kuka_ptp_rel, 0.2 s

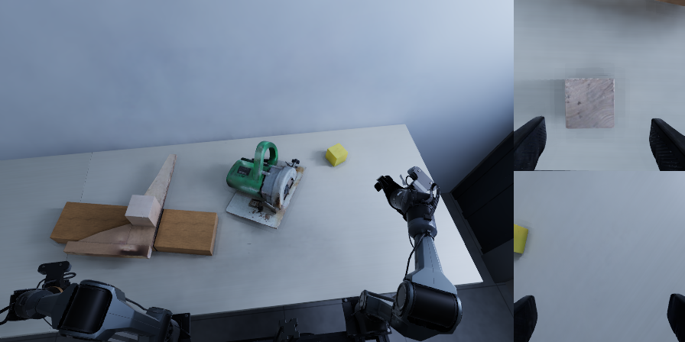R joints -20 73 -52 0 41 34, 300 -423 197, 51 -20 -84, -75 -58 -32, 99. L joints 76 92 -52 -21 53 88, 127 556 99, 31 -1 -95, 3 -100 2, 81. Camera -125 32 1053, 55 -4 -83, -9 -100 -2

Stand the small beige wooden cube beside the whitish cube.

R: GRIP(99.8)
L: PTP_REL {A1 0.68, A2 0.09, A3 0.32, A4 -0.12, A5 -0.18, A6 0.86}
L: GRIP(80.0)
